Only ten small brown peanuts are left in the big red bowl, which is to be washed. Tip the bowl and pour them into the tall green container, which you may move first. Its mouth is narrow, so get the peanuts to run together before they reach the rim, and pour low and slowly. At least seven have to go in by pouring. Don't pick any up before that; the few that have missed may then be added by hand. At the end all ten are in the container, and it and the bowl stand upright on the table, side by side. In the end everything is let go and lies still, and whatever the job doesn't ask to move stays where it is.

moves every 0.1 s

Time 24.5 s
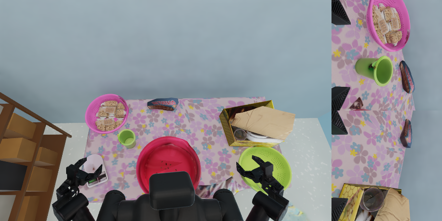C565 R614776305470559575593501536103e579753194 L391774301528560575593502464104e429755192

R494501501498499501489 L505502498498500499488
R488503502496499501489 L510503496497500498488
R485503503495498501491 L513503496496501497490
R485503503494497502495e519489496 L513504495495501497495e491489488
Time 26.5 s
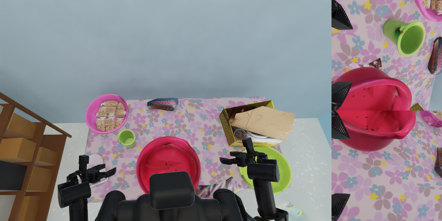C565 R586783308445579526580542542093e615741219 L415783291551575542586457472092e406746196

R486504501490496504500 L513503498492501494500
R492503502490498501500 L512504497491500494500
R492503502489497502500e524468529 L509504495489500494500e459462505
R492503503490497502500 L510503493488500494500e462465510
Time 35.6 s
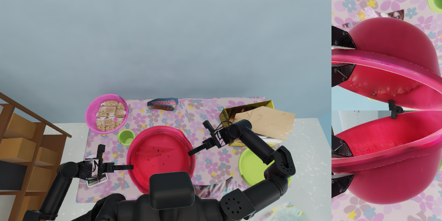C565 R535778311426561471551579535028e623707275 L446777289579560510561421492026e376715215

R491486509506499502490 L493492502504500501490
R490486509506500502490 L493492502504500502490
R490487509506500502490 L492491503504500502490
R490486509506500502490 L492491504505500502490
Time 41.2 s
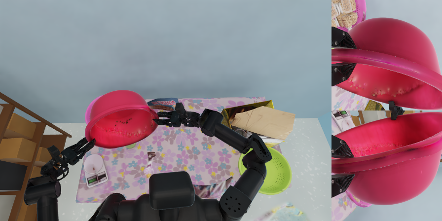C565 R479743358408534519525512596027e605717291 L393742325556533576583488445025e388725196

R487499510506500503490e489513503 L489504509504499503490
R487499510506500503490e489513503 L489504509505500502490
R488498509505500504490 L490504509505500502490
R490498509505500503490 L491503509504500502490
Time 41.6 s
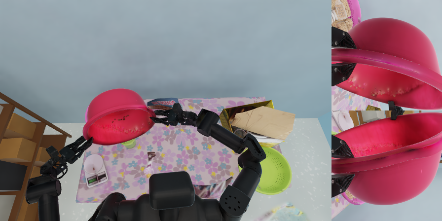C565 R474744361407530521524506597027e601721293 L389743328555529579583494445025e388727198

R492498508504500502490 L493503507503500503490
R492498507504500502490 L494503507503500503490e501508506
R493499507504500502490 L494503507503500502490e501508506
R493498506504500502490 L494502506503499501490
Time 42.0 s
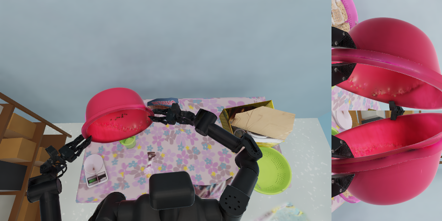C565 R472745363407528522523502597027e598723294 L387744330554527580583498444025e388729200

R493498505503500502490 L495502505502499502490
R494498505503500502490 L495503505502500502490
R494498505503501502490 L495503505
R496498504503501502490 L497502505502500502490
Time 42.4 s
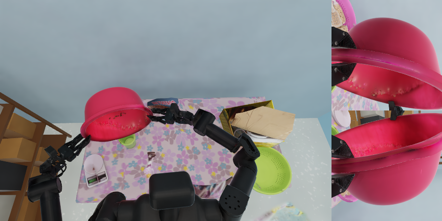C565 R470745364406526522523500597027e596724294 L385745331554525580583500444025e388730202

R496497504503500502490 L497502504
R496497504 L497503504
R496497504502500501490 L497502504501500501490
R496497504503501501490 L498502504502500502490
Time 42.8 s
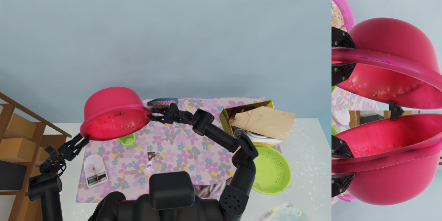C565 R469746366406525523523498597027e595725295 L383745332554524581583502445025e388731203

R496497504503501501490 L497502504
R496498504503501502490 L497502504
R496498504503500502490 L498502504501500502490
R496498504 L498502504502500502490
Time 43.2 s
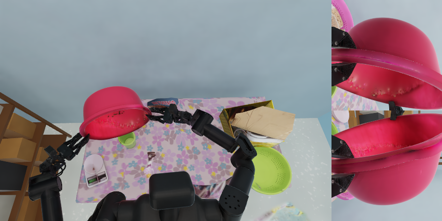C565 R467746367406523524523496597027e594726295 L382746333553523582583504445025e387731204

R496497504 L498502504
R496497503502500501490 L497502504
R496496504503500502490 L497502504502500502490
R497496503503501502490 L498501503
